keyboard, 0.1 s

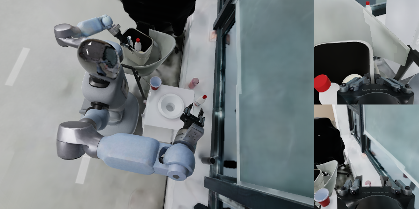R 238 657 208, 42 52 75, 87 2 -49, 42. L -88 1220 882, 68 63 -37, -54 9 -84, 8. Camera 1860, 9 95 31, 100 -10 0

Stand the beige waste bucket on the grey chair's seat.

L> a1 w1 x8
